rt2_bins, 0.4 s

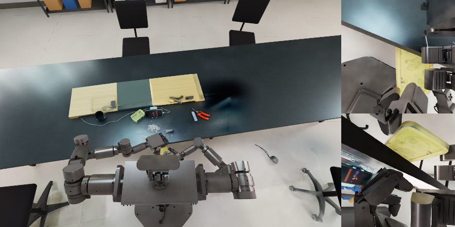R 282 -18 -25, 79 53 -30, 48 -84 -23, 67, tips -58 -53 144, -80 -135 144, -50 -142 139, -5 -90 64. L 302 16 18, -29 1 -96, 80 -55 -25, 9, tips -58 97 112, -55 109 109, -30 131 118, -11 105 33. Camera -94 -28 1317, 47 -3 -88, -2 -100 2

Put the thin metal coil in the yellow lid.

0 128 128 128 128 128 128 120 128 128 128 128 128 128 128 128 128 128 128 128 130 126 130 128 128 127 235 128 128 128 128 128 128 128 127 128 128 128 128
